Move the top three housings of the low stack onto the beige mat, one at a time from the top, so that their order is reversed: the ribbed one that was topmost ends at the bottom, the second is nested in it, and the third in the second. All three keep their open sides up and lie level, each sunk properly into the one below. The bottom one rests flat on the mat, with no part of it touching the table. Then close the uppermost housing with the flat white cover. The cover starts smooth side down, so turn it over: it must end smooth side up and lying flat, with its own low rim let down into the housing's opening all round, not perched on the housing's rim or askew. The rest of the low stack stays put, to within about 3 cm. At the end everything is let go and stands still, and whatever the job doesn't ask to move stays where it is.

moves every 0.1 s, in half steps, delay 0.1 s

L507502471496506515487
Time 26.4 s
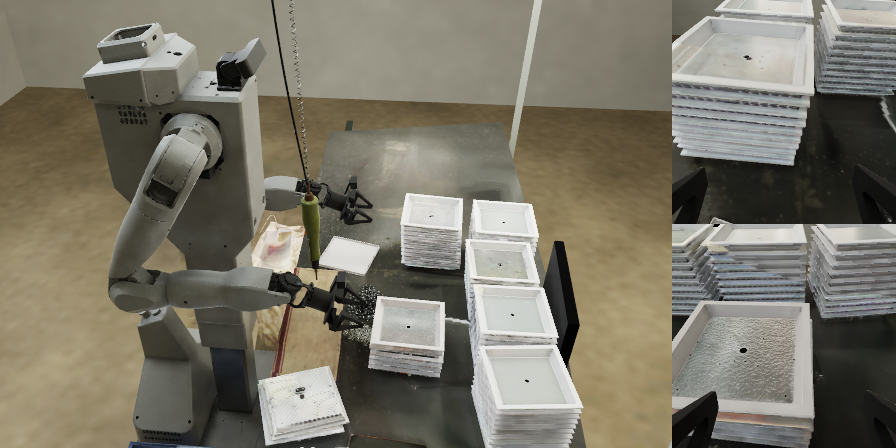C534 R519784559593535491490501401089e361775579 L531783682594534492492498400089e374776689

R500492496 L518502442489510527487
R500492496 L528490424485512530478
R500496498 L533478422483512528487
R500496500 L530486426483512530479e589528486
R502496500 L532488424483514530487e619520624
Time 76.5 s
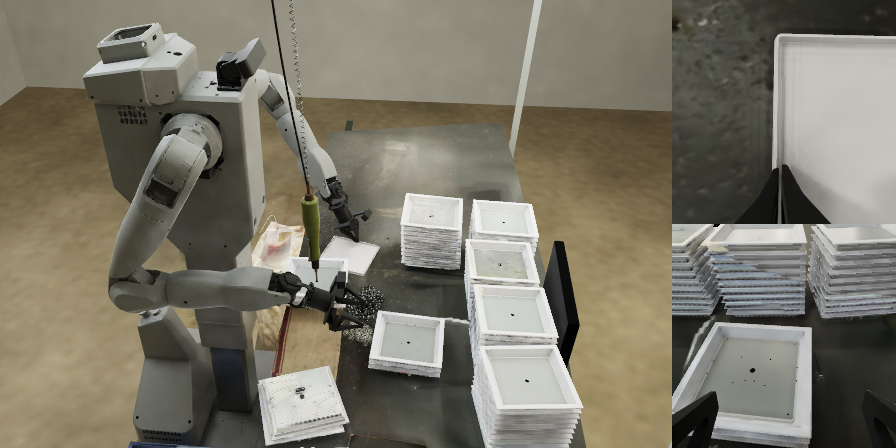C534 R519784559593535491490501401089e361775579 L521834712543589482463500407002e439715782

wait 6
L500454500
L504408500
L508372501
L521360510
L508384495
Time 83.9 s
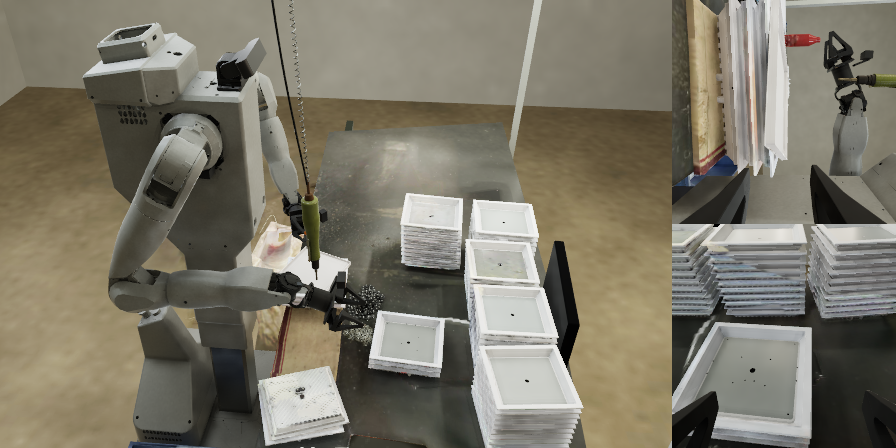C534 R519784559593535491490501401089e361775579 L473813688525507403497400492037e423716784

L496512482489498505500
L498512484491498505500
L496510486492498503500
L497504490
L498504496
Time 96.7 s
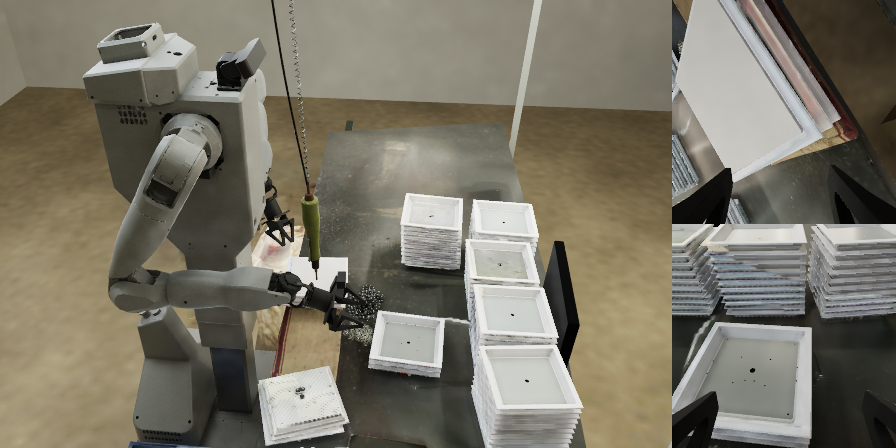C534 R519784559593535491490501401089e361775579 L461803667543576452449565557059e416709786

hold
hold
hold
hold
hold
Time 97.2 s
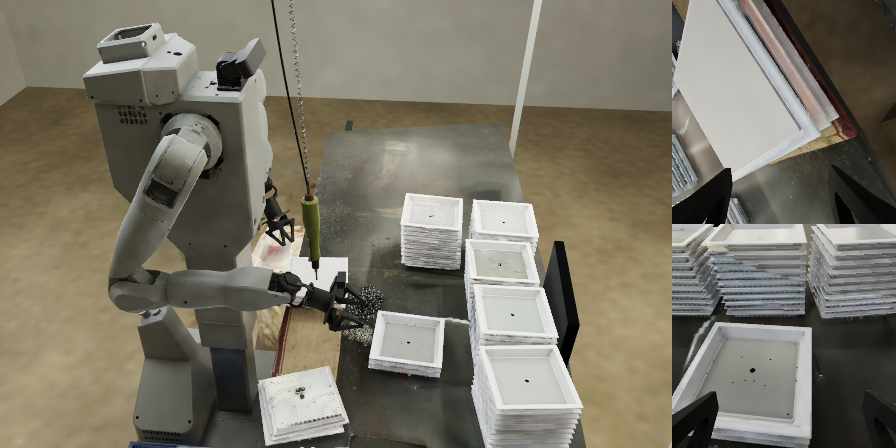C534 R519784559593535491490501401089e361775579 L461803667543576452449565557059e416709786

hold
hold
hold
hold
hold
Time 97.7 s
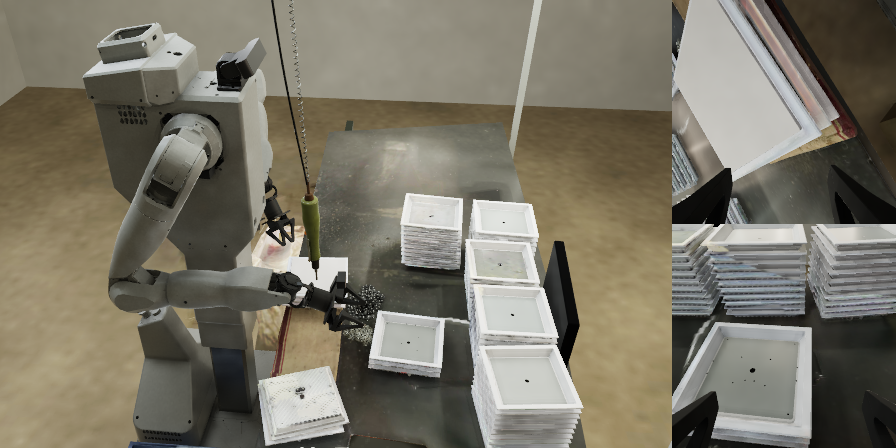C534 R519784559593535491490501401089e361775579 L462803667543576452449565557059e416709786

hold
hold
hold
hold
hold
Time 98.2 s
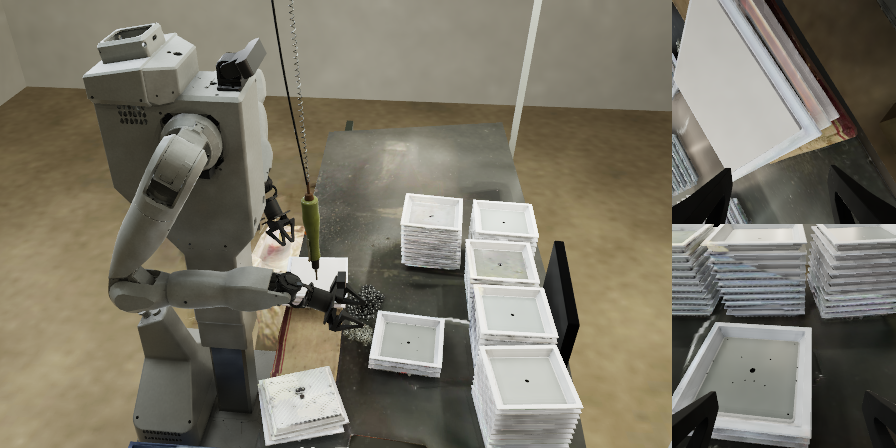C534 R519784559593535491490501401089e361775579 L462803667543576452449565557059e416709786

done
